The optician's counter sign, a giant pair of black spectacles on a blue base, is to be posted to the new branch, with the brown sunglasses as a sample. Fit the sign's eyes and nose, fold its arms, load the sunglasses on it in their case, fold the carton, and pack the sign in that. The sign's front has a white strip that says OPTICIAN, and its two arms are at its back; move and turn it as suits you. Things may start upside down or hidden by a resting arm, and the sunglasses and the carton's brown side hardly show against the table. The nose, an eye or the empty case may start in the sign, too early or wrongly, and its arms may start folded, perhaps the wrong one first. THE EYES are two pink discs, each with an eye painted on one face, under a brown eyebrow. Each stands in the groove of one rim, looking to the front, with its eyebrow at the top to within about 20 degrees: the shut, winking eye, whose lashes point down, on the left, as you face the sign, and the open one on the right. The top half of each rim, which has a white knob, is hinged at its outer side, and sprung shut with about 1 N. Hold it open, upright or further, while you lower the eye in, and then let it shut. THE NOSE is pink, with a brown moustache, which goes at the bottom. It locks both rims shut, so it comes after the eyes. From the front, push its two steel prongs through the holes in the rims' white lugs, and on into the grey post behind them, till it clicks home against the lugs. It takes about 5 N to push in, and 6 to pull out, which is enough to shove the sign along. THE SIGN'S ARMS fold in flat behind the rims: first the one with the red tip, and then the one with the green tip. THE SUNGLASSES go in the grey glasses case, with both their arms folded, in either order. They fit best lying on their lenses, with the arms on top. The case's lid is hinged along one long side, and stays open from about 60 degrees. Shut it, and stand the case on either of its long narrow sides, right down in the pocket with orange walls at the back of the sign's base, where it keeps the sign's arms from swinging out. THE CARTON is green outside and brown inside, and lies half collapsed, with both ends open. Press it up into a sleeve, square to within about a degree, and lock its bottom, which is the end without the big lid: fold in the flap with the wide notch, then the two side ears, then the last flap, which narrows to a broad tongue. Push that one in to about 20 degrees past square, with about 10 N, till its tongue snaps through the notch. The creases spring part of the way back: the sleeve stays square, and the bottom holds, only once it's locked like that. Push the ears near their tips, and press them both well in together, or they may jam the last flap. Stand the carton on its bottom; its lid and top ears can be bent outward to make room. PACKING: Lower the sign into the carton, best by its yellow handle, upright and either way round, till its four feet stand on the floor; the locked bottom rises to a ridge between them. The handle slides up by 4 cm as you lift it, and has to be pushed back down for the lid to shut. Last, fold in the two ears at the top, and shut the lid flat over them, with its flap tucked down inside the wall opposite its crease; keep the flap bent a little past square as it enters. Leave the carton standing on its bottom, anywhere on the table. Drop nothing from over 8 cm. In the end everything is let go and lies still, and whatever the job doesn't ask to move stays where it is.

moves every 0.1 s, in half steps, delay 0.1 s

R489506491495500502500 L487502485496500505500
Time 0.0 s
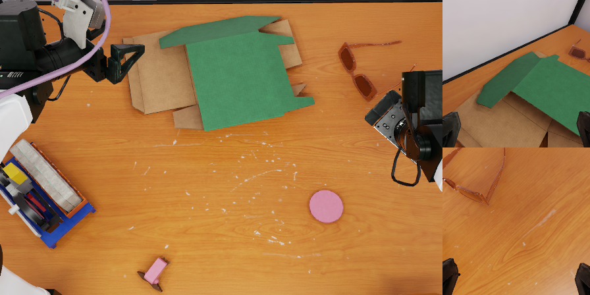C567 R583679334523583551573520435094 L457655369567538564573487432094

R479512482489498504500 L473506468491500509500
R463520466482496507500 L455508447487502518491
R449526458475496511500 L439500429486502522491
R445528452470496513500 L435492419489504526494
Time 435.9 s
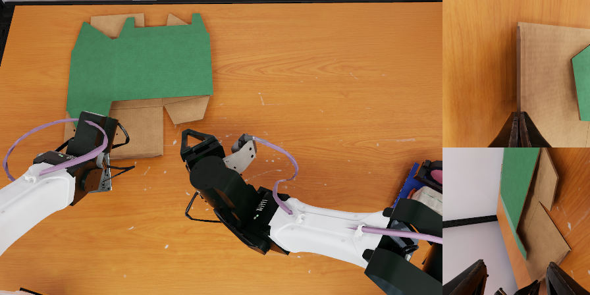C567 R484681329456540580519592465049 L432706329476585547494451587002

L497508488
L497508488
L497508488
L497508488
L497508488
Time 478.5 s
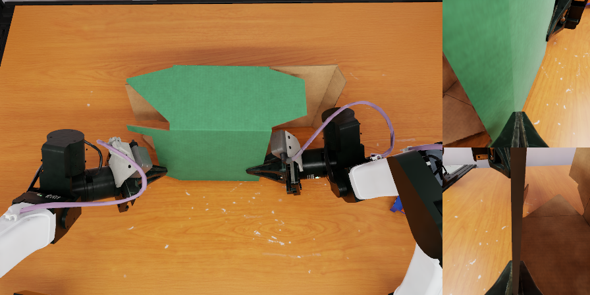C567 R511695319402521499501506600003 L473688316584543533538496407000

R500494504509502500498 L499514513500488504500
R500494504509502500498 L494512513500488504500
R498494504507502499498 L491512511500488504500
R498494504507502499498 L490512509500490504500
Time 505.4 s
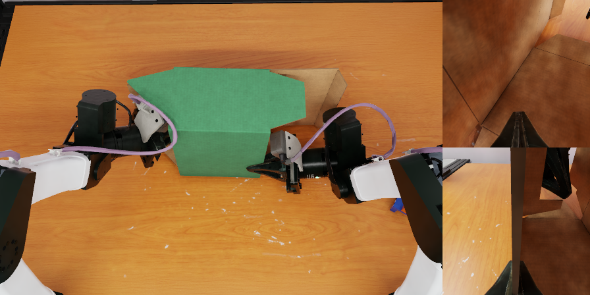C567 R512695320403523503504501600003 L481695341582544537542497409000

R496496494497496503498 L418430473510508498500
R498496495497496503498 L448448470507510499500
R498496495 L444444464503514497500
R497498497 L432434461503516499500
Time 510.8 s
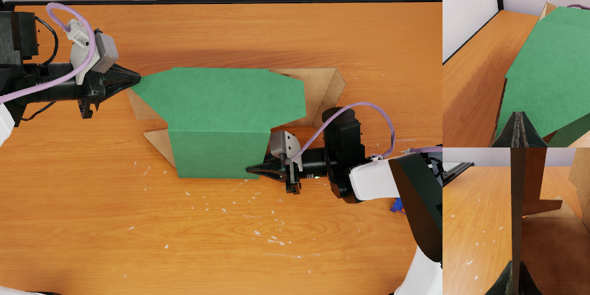C567 R511695319402522501502503600003 L466649341585543531535499406000

L502566514503486499500
L515556515504488500500
L525554513504488500500
L534550513504486500500
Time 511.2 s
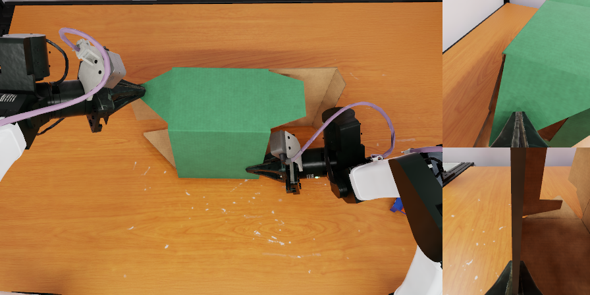C567 R511695319402522501502503600003 L467658341583543535540498408000

L541546512505486498500
L547534512505484498500
L552526512505484498500
L545518511503486497500
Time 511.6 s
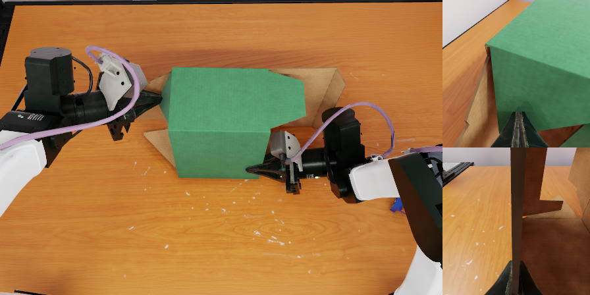C567 R511695319402522501502503600003 L474664342581543540544499410000

L540514509503490497500
L525510507503492497500
L515510505
L489508495
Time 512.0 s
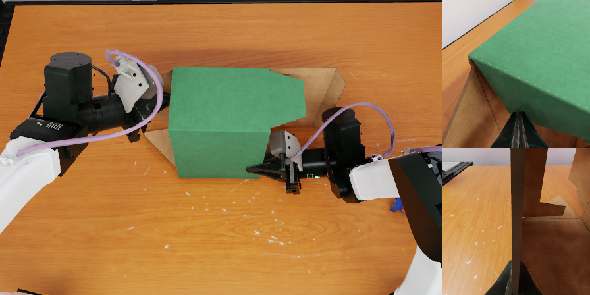C567 R511695319402522501502503600003 L478666343578544544549500413000

L466504483
L440504471
L420502463
L415506456502506501500
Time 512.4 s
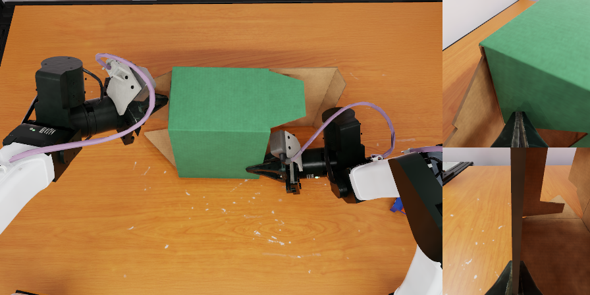C567 R511695319402522501502503600003 L475665342578543546551500414000

L445514460499510502500
L455540463498512504500
L456564465498512505500
L461566470497510503500
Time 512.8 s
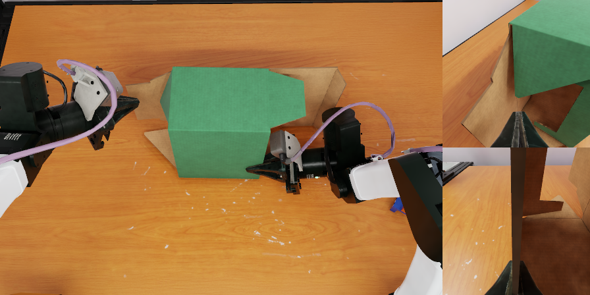C567 R511695319402522501502503600003 L462664338577542548552503415000

L463580479499506506500
L477590488501508507500
L482596492501508507500
L476604500504504506500
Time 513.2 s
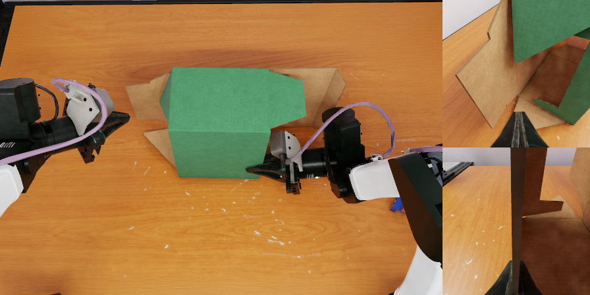C567 R511695319402522501502503600003 L457673336575546547552503414000

L473602506508504508500
L476590505510504507500
L483588510512504507500
L488584508514504508500
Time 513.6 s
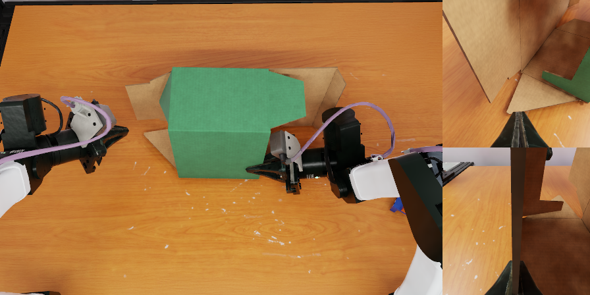C567 R511695319402522501502503600003 L453687336574549547552504415000

L493566506512504507500
L497564507510504507500
L502556510510504507500
L502552505507502505500
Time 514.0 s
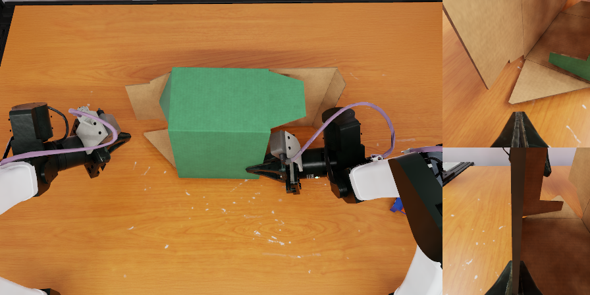C567 R511695319402522501502503600003 L453695338573549547550508414000

L504556500505502504500
L505548498505502504500
L507548499505502504500
L506546496
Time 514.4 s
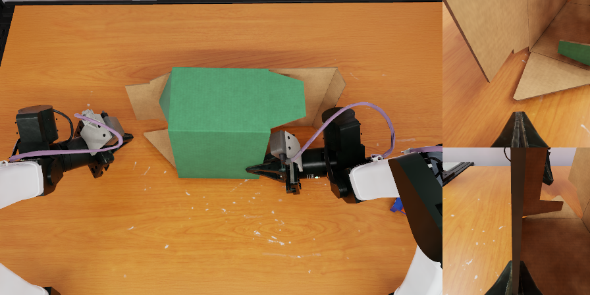C567 R511695319402522501502503600003 L453700339573549548550510414000

L505542493
L505540493
L506540492
L504542491499502502500
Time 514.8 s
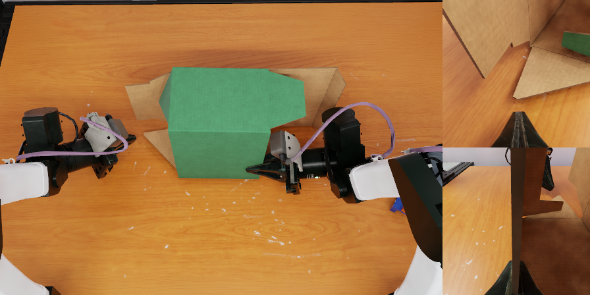C567 R511695319402522501502503600003 L454703340572549549550512414000

L502538490
L502532490
L503526488
L501524487
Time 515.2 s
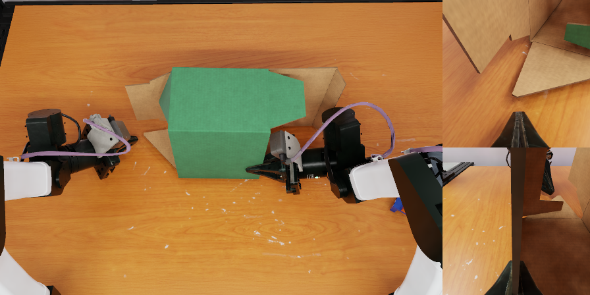C567 R511695319402522501502503600003 L454705341572549549550513414000

L501524487
L502526486
L502526486
L502526486
L500526485
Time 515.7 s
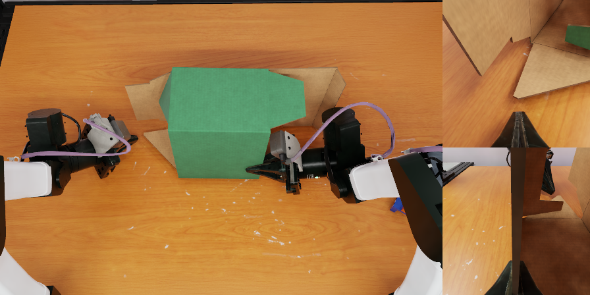C567 R511695319402522501502503600003 L454705341572549549549514414000

L500526485
L501524487
L500516489
L500516491
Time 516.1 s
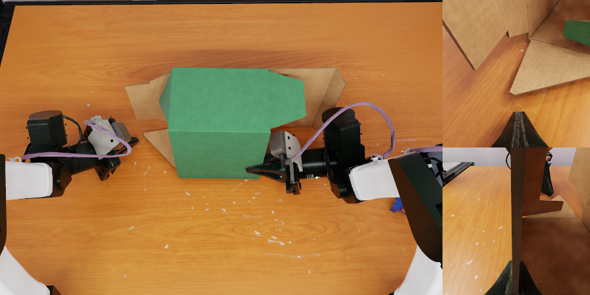C567 R511695319402522501502503600003 L454706340572549549549513414000

L500516489
L500516489
L500516489
L500516489
L500516489
L501514492
L500508496
hold
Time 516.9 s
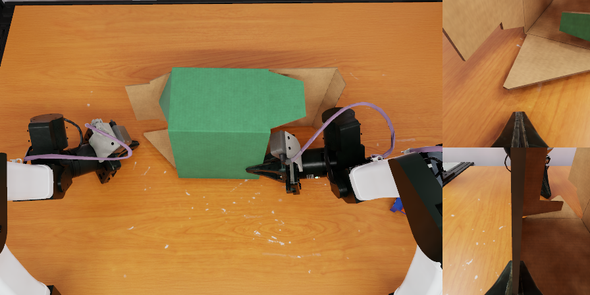C567 R511695319402522501502503600003 L454708339572550548549511414000

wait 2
L505502502
L514502504
L523500508
L528500510
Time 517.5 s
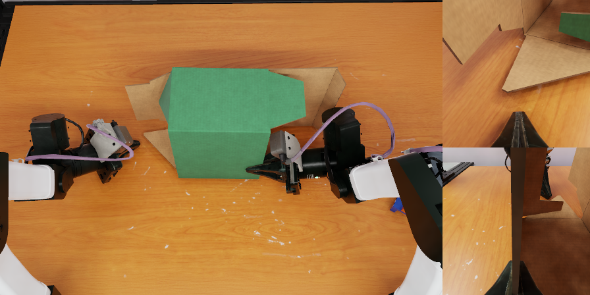C567 R511695319402522501502503600003 L455708339572550548548513413000

L522500510
L518500513497494497500
L514500513495494496500
L515500515495494496500
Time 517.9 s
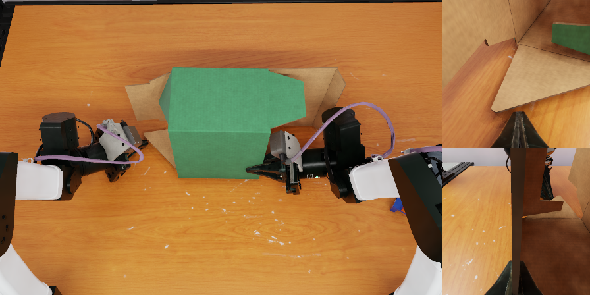C567 R511695319402522501502503600003 L459708340573549548547515413000

L516500514495494496500
L518500514495494498500
L518500514495494498500
L512500512495494498500
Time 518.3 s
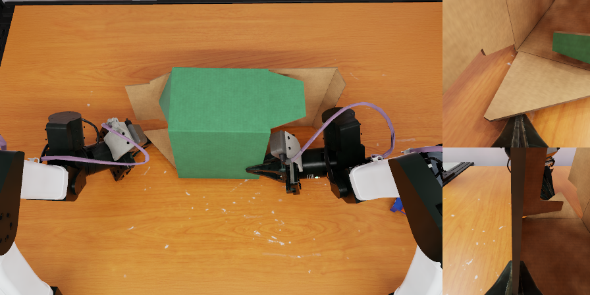C567 R511695319402522501502503600003 L461708340573548548547514413000

L507500514496494498500
L501500512496494498500
L501502512496496498500
L500502511496496498500
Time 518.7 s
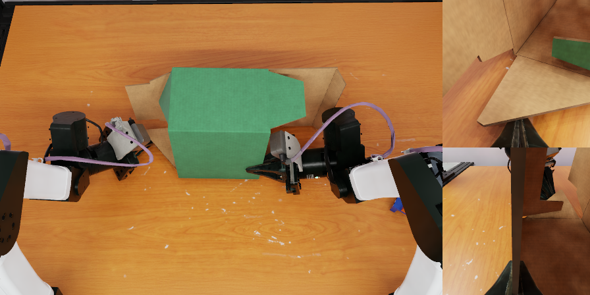C567 R511695319402522501502503600003 L463708341573548548548514413000

L500500511496496498500
L500502509495496498500
L500500509495496498500
L500502509495496498500
L499502508495496498500
L500502509495496498500
L500502509495496498500
L499502506494496499500
L499502506494496499500
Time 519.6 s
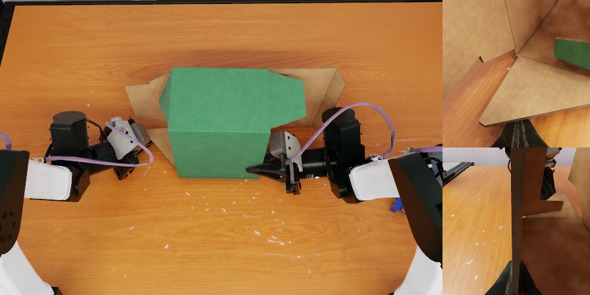C567 R511695319402522501502503600003 L463708341573548549548514414000

L499502506494496499500
L499502506494496499500
L499502506494496499500
L499502506494496499500
L499502506
L499502506
L498502504
hold
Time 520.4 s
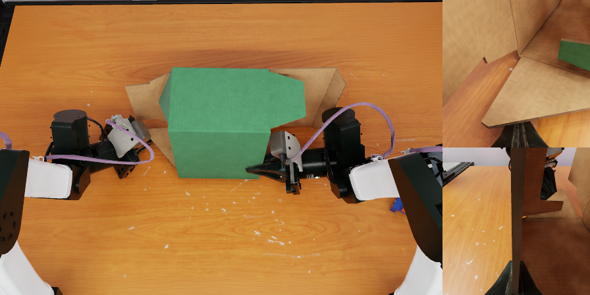C567 R511695319402522501502503600003 L463708342572549549550512414000

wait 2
L502490501
L504480500
L509464500498500495500
L514450498499500493500
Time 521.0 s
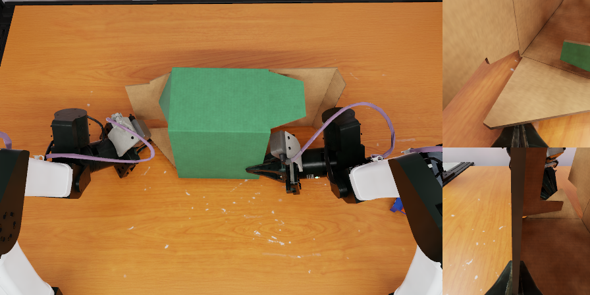C567 R511695319402522501502503600003 L463708342572550548550511414000

L522436499500500489500
L529426504503500488500
L536422507506500487500
L542424508506500485500
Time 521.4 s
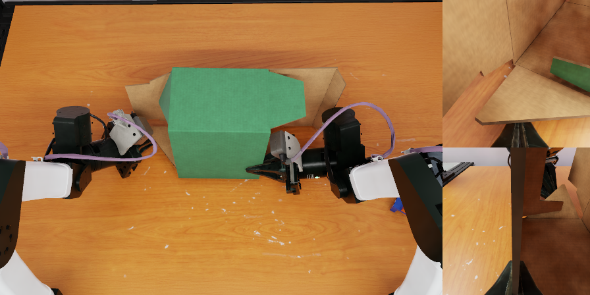C567 R511695319402522501502503600003 L465705341572551547551505414000

L546430509506500485500
L551436509505498483500
L552440510507498484500
L556442512510498483500
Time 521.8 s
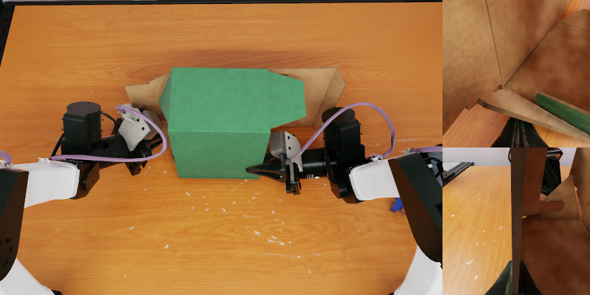C567 R511695319402522501502503600003 L471701340574550546552500415000

L551442514515500485500
L553442513519504482500
L543444510520508485500
L535446511522510486500
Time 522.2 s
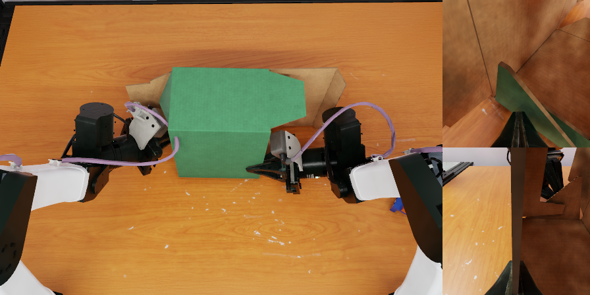C567 R511695319402522501502502600003 L475701341572550547557496418000

L528448510521510487500
L526450510521510487500
L517446505521512487500
L505442502521514487500
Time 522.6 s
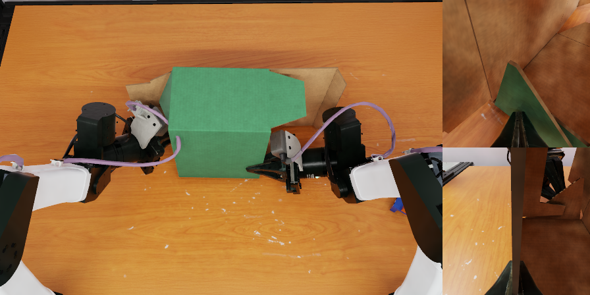C567 R511695319402522502502502600003 L476700341573549548557495418000

L483432495521516487500
L459422488522518486500
L443416481523520488500
L433422473522520490500
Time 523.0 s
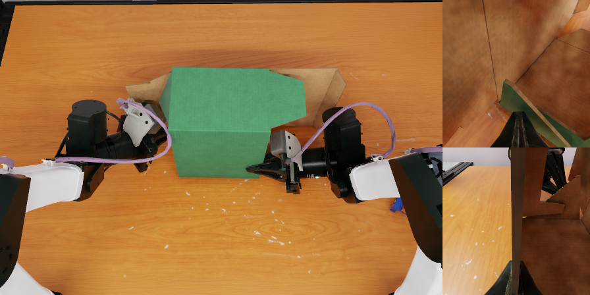C567 R511695319402522501502502600003 L473696342575545548556495417000

L437434464517522490500
L439442460513524490500
L441442461514526489500
L446438465515528487500
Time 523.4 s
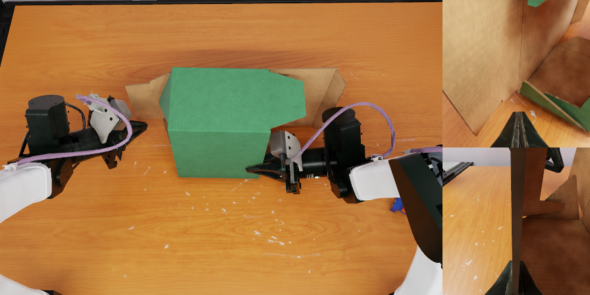C567 R511695319402522501502502600003 L461689340578541548554496416000

L465440471516526488500
L475442473516524488500
L482448470516522489500
L480448476517520490500
